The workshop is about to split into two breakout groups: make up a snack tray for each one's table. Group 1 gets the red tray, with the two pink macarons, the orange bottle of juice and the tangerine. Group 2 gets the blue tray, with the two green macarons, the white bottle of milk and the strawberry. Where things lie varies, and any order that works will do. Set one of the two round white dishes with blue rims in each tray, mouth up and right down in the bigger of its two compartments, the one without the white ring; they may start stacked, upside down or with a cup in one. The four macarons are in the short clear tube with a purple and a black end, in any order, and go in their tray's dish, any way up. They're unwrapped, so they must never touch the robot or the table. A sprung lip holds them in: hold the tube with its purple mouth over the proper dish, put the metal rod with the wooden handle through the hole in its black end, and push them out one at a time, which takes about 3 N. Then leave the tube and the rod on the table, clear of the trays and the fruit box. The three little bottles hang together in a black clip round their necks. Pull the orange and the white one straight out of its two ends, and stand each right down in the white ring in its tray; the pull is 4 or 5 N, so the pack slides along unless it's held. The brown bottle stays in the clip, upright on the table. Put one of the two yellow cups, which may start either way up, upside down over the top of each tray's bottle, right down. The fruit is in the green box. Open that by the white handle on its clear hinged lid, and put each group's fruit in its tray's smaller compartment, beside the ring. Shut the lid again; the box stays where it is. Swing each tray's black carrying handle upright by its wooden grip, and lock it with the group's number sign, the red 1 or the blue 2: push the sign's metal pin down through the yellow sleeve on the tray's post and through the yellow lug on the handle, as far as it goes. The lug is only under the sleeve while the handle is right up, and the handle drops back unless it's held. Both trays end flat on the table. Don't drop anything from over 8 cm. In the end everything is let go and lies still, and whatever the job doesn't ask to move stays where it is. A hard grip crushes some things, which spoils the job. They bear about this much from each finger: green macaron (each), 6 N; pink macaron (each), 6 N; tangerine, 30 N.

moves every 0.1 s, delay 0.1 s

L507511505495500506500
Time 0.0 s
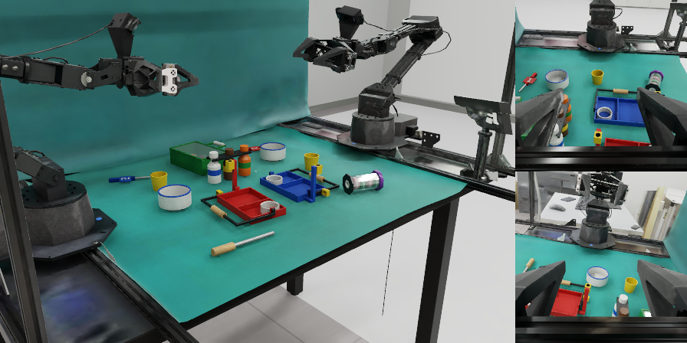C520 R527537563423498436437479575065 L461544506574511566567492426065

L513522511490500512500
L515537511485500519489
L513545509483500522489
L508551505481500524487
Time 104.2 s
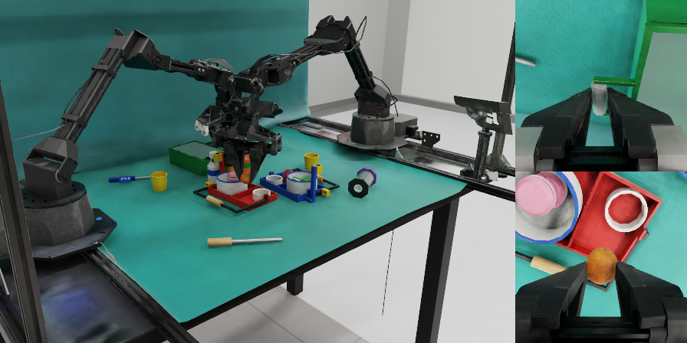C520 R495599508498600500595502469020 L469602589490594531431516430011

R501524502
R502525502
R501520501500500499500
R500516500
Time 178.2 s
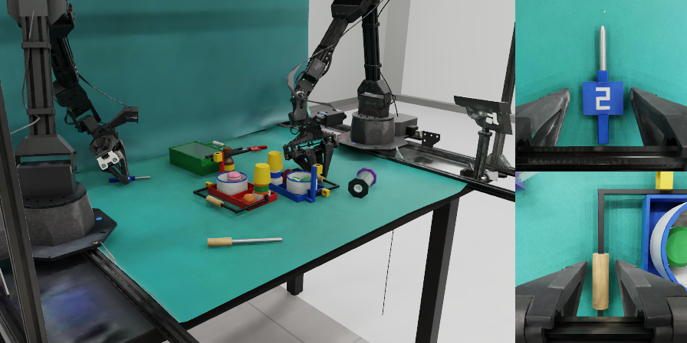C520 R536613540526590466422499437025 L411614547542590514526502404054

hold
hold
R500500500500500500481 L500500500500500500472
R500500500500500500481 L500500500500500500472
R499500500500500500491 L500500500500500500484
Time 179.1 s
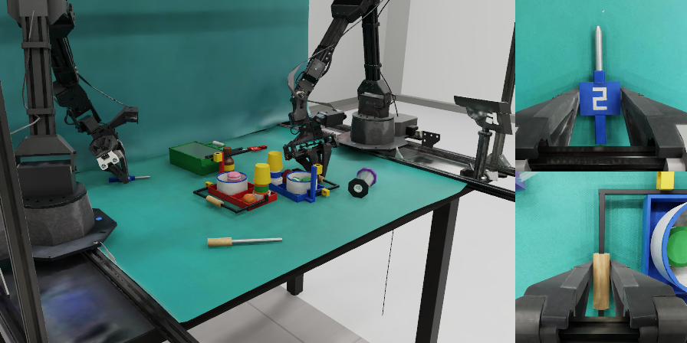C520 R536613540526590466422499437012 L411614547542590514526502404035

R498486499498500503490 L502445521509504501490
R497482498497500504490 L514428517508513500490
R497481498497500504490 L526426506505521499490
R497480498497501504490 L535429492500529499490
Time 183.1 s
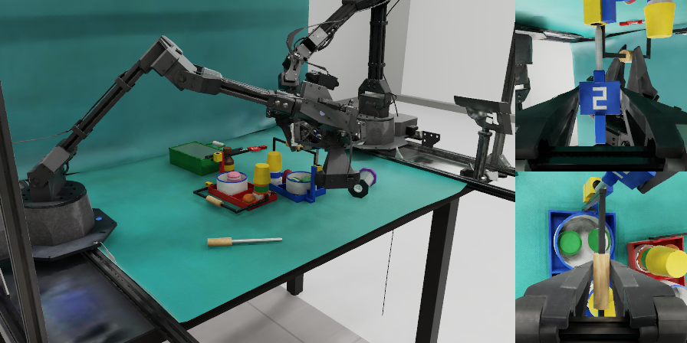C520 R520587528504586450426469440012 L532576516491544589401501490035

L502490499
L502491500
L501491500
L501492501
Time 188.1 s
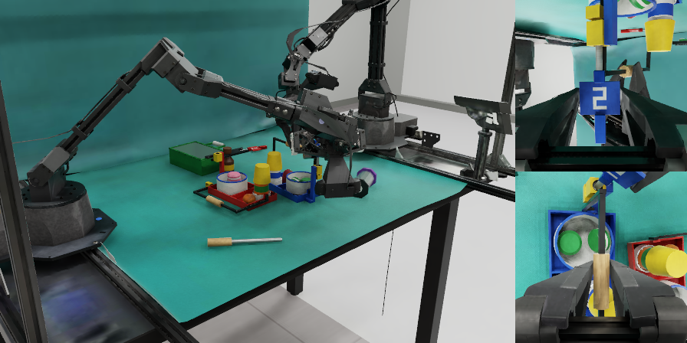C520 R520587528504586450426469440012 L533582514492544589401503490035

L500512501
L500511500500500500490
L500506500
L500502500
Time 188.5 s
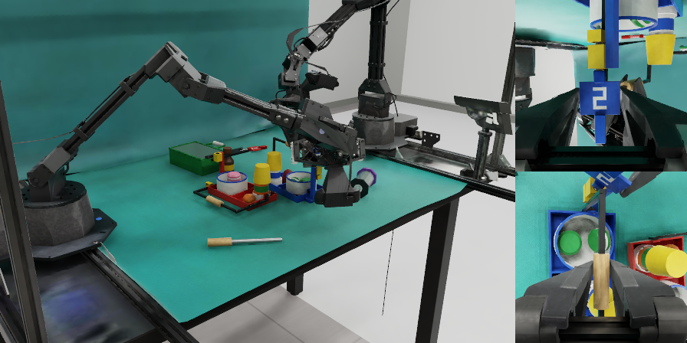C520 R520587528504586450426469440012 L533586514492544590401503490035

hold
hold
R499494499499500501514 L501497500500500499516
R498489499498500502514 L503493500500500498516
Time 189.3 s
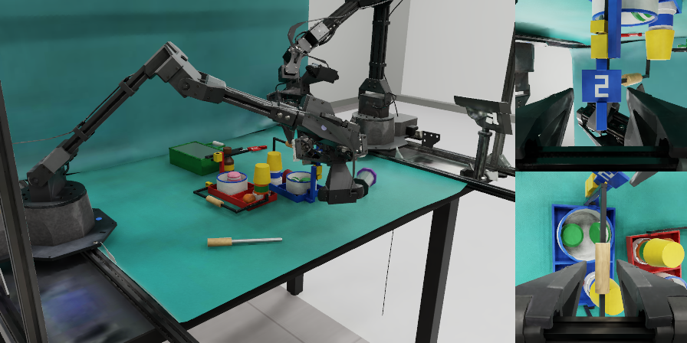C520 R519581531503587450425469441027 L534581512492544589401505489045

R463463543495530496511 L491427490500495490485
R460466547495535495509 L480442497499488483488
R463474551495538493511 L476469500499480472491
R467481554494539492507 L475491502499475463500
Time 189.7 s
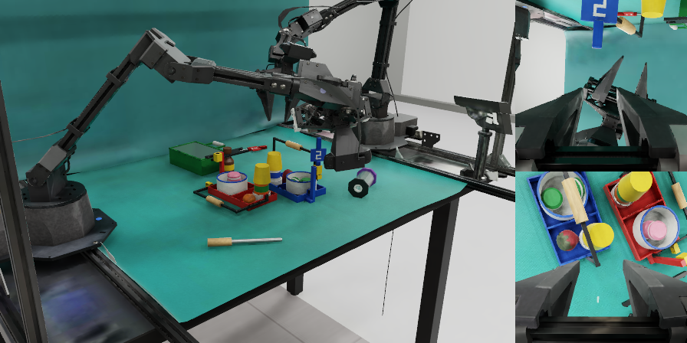C520 R507572549491585449407474474040 L531563507491545589403517481028

R472498556493539491508 L474503503500472459500
R477514558492540489505 L474505504501470458500
R480527555491538491506 L474504503502469459500
R481535552491536493500 L474504502503469459500
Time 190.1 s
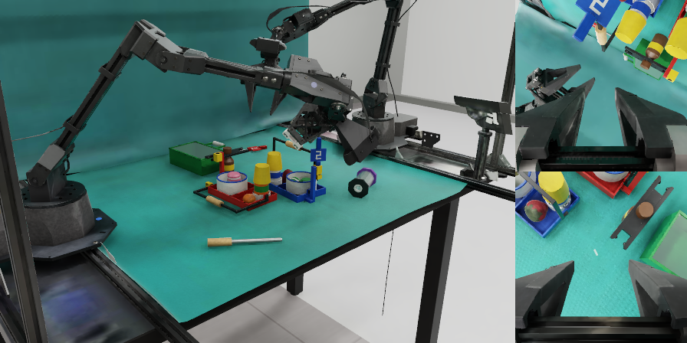C520 R496575574474583451405488529051 L521568507482551584442563449026

R485539550492534495500 L473504501504468460500
R489539549494533496500 L473504501505467460500
R496538550496532496500 L472504500506466461500
R501537551497531496500 L471505500507465462500
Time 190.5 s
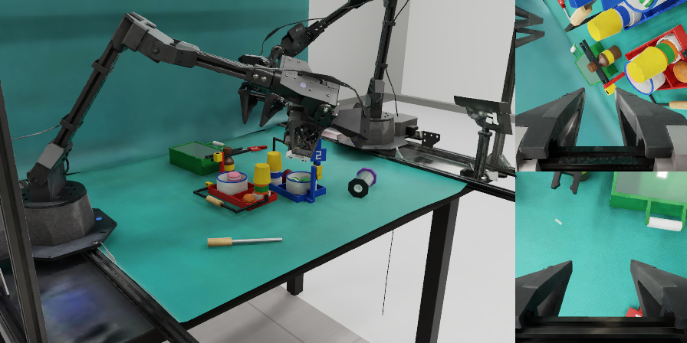C520 R493588591462582458421495561052 L512573506474555580495581442026

R504535551498530496500 L471505498508464463500
R506534552499529497500 L470505498509463464500
R502525536500520500500 L469505497510463465500
R497516521500511502500 L469505497511462466500
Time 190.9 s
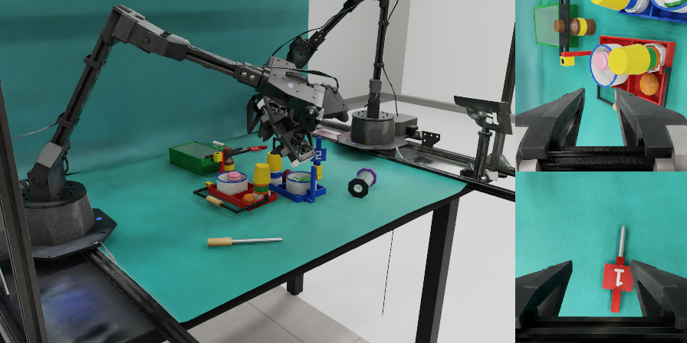C520 R495600609453583472447499585052 L502579504465559572555576465026

R497507506500504502500 L468505496512461468500
R499503502 L467506495513461469500
L466508494514460471500
L465510493515459472500
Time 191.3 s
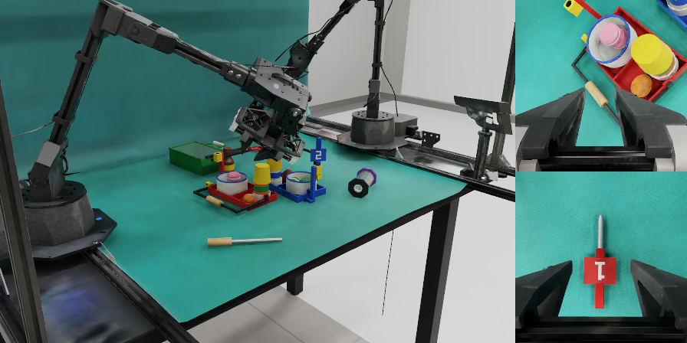C520 R494603613449583475452497588052 L492583501456563563587548513026

L466520493516460476500
L467529493517461479500
L476544495512471484500
L484556497508481489500
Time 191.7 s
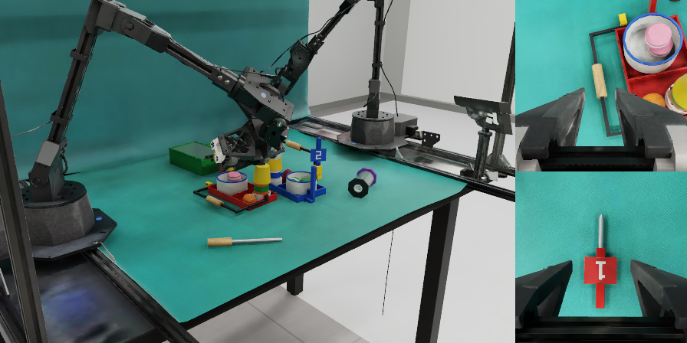C520 R494603613449583475452497588052 L482592499447566554578512562026

L490547503503491493500
L493532509501497495500
L495515509
L496507506
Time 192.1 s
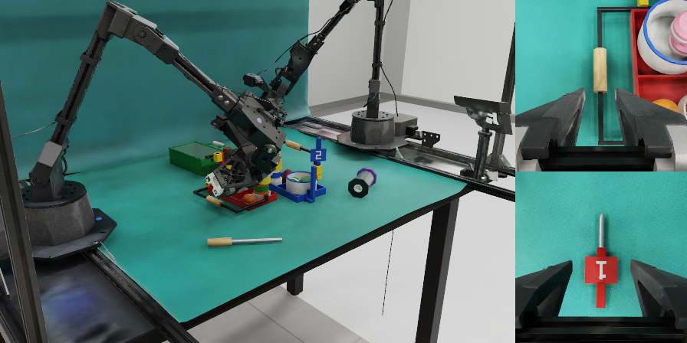C520 R494603613449583475453497588052 L480605499449569551570499571026

L496504502
L497503501
L496502501
L496502501
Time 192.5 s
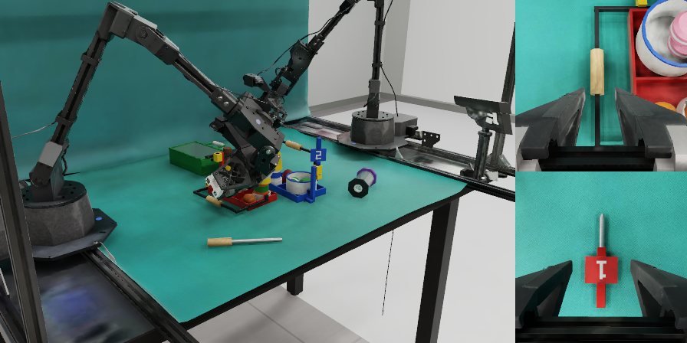C520 R494603613449583475452497588052 L480606500450569551570499571026

L496501501
L497501501
hold
hold
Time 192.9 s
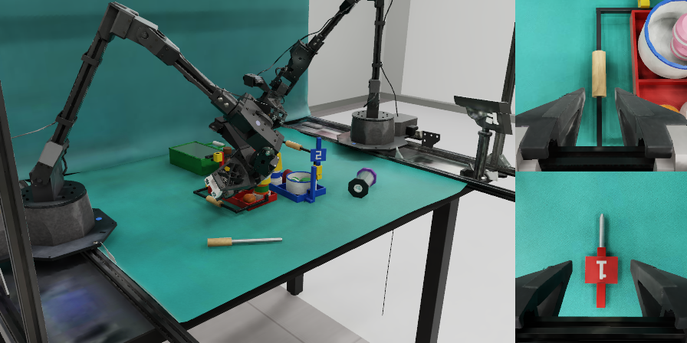C520 R494603613449583475452497588052 L479607500449569551570500571026

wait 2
R502510500499501499500 L495506503499500501500
R504522498499501497500 L489512506499500502500
R503526499499501498500 L487515509
R500523500 L489515511
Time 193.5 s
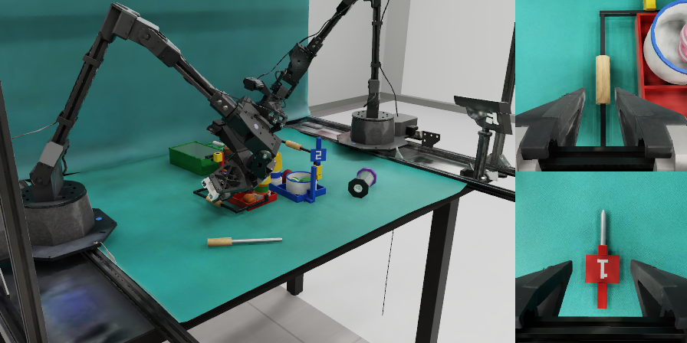C520 R495607613450583475452498588052 L477609502447568550570502571026

R498516501499502501500 L493512511
R498512500 L496510511500500498500
R499507500 L498506506
R500505500 L499503503
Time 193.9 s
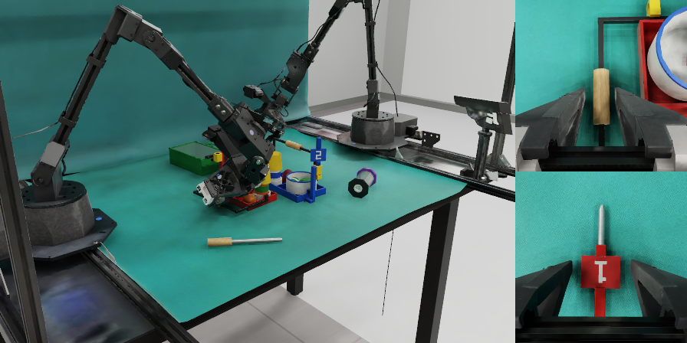C520 R494612613449582475452497588052 L474613505447569550570502571026

R501503500
R501502499
R501502500
R501502500
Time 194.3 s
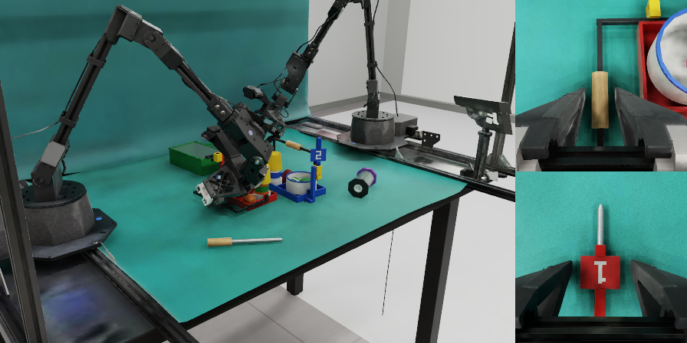C520 R494613613449582475453497588052 L474613506448569550570501571026

R501502499
hold
hold
hold
R500500500500500500473 L500500500500500500482
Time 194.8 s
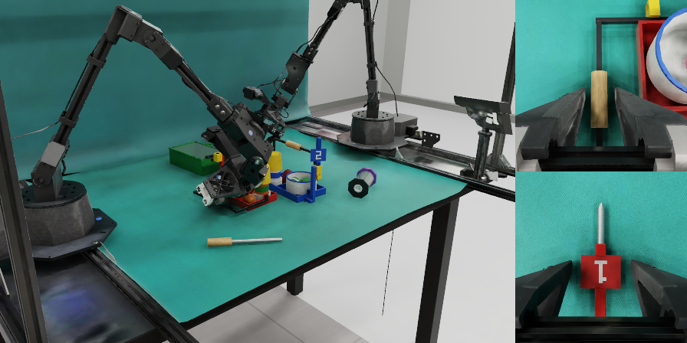C520 R494613613449583475453498588052 L474613506448569550570501571026

R500500500500500500473 L500500500500500500482
R500500500500500501485 L500500500500500500491
R500500500500500501491 L500500500500500500495
R500500500500500500491 L500500500500500500495
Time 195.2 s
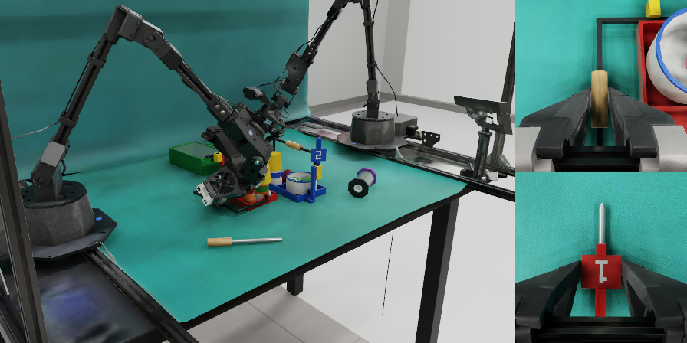C520 R494613613449582475453497588035 L474614506448569550570501571013

R501500500500500500491 L500500500500500500495
R490475502501500505490 L500494500501500498490
R480451504502500510490 L502487500501500497490
R478433501502498511490 L502482500502500496490
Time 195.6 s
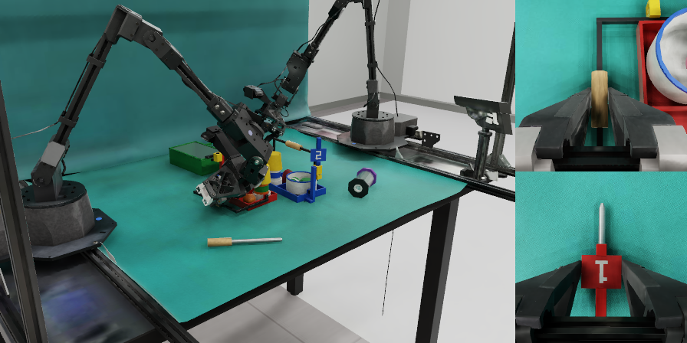C520 R493608613447581476454497589035 L474613506448569551570500571013

R482427498501496509490 L503479500503500496490
R489431496499497504490 L504478500503500496490
R493434496498498500490 L504476500503500496490
R492449493494504493490 L507474502504500495490
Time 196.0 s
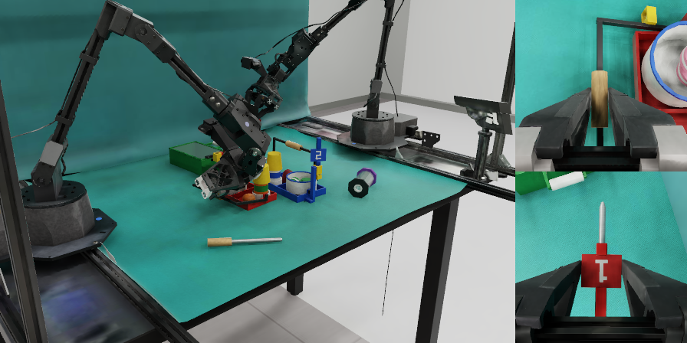C520 R489586612444578472454499589035 L474607507450569552569496572013

R488460490490509488490 L510474503504501494490
R478474476481515483490 L510475504504501494490
R470483463474519480490 L511475504504501494490
R467487453471520478490 L512476505504501494490
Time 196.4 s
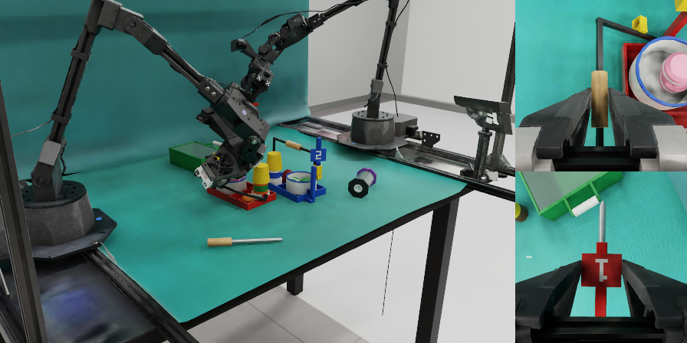C520 R486579607454582465472524593035 L475602508452569554569492572013

R465486448471521477490 L513476507504501494490
R467484445472521475490 L514476508504500495490
R470484443473520474490 L516476509504501494490
R475484442475519472490 L517478511504501494490
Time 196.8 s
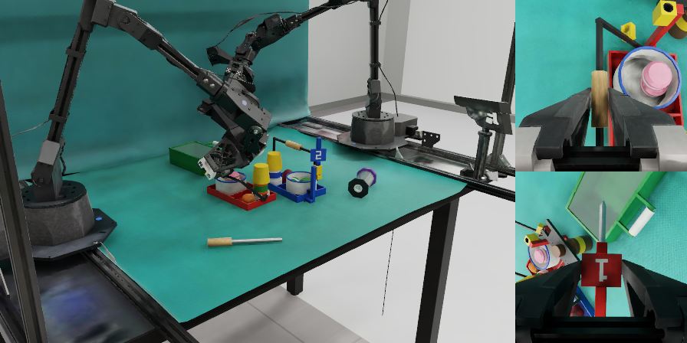C520 R478578589469579447514559579035 L477597510455569557569487571013

R477485441477518470490 L518479512504501494490
R481486439480517468490 L518482513504501495490
R485486438482516466490 L518486514504501496490
R491487438485514465490 L518488514504501496490
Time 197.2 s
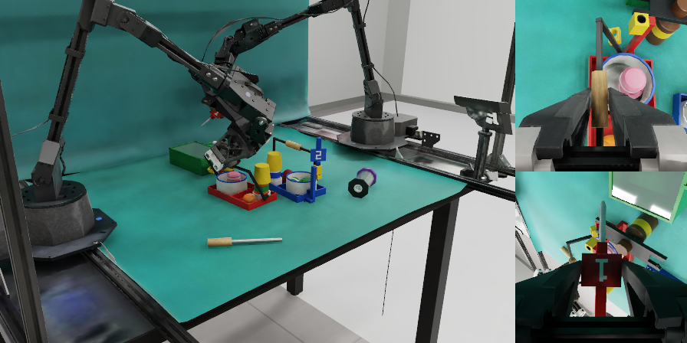C520 R473577566488571430566558548035 L482592514458568560568479571013

R494486437486513464490 L517490514504501496490
R502487440490511462490 L517492514503501496490
R510488442492510461490 L516494513503501497490
R512492455495506471490 L513496512503501497490
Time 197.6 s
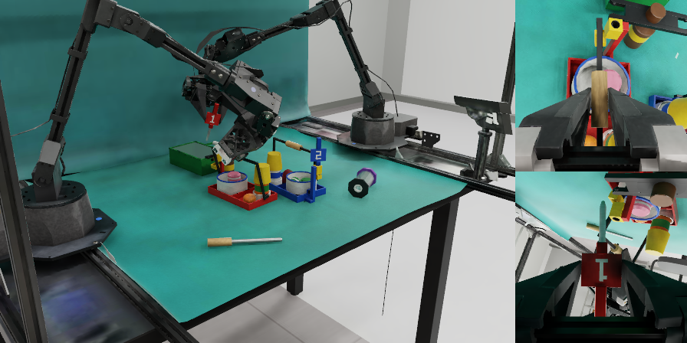C520 R474576548508563423592525530035 L486589517460567563567475570013

R510495467497503480490 L510497509502501497490
R503497482498501492490 L508497506
R498497490 L506498504
R496493494498501503490 L505499504
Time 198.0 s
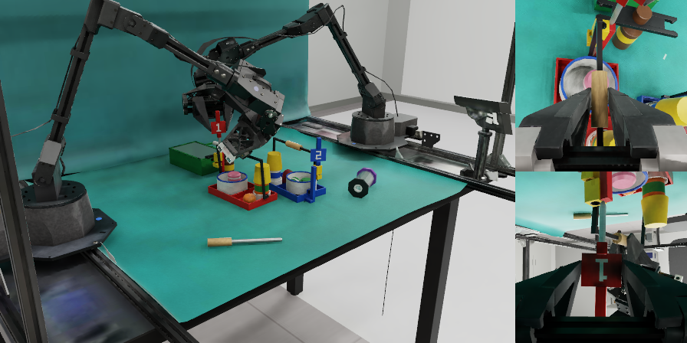C520 R478578539520558421597500525035 L488589519462566564567472569013

R496492495498500504490 L505499503
R496491495498500503490 L505498503
R496491495498500503490 L504499502
R497492495498500503490 L502500501
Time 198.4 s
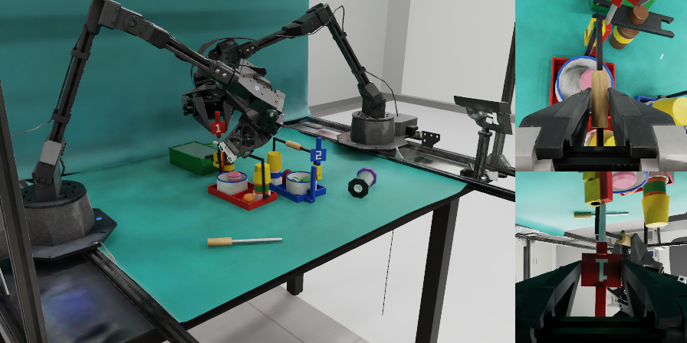C520 R478578539520557421597500525035 L488588520462567564567471569013

R497492495498500504490
R498492495499500503490
R499492498
R499493498
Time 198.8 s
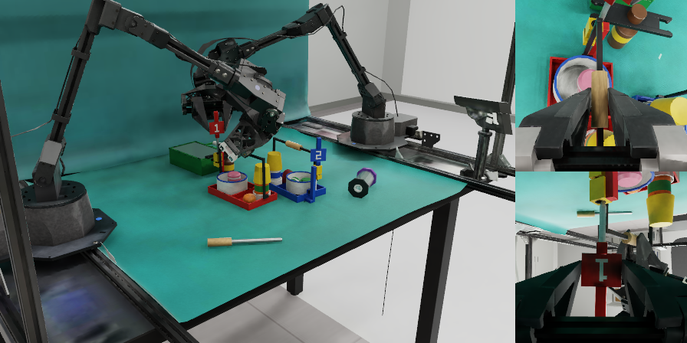C520 R477577538518557420597502524035 L489588520463567564567471569013

R499494499
R500496500
R500496500
R500497500
R500497500
R500497500
R500497500
R500498500
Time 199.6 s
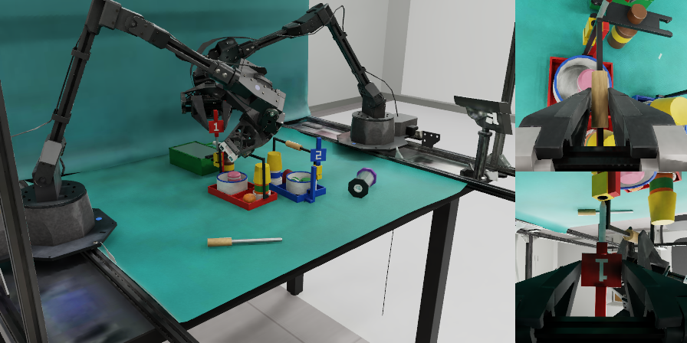C520 R477577537518557420597503524035 L489588520463567564567471569013

hold
hold
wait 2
R501503500498500501490
R502507499497501501490
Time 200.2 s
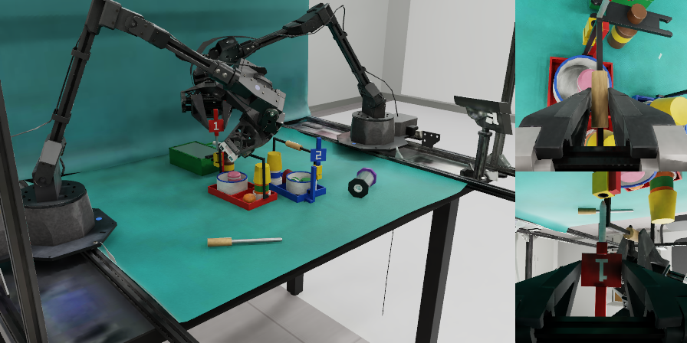C520 R476576537517557419597504524035 L489588520463567564567471569013

R502512500
R502516502499500498490
R502512502
R501510502500500499490
